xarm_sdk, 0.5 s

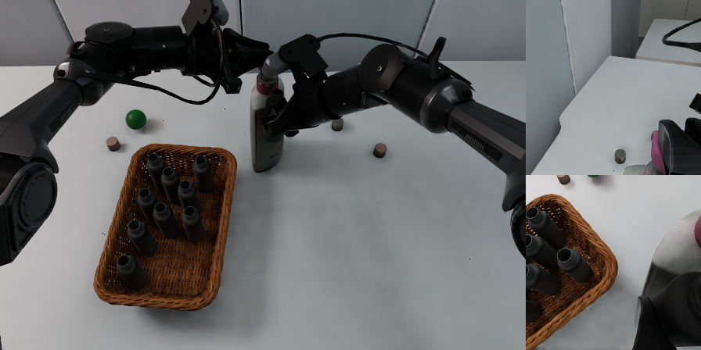R 450 -13 181, 36 59 -72, 71 -68 -20, 30. L 502 7 266, 33 -90 -28, -94 -34 1, 9. Camera 3 2 696, 55 1 -84, 0 -100 -1
right.set_servo_cartesian([450.4, -13.1, 180.8, -164.4, -41.4, 35.9])
right.set_gripper_position(255)
left.set_servo_cartesian([501.9, 6.7, 266.4, 178.3, -73.6, -68.2])
left.set_gripper_position(74)

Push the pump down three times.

right.set_servo_cartesian([450.4, -13.3, 180.7, -164.5, -41.3, 36.0])
right.set_gripper_position(153)
left.set_servo_cartesian([502.2, 8.8, 216.3, 171.2, -70.5, -60.9])
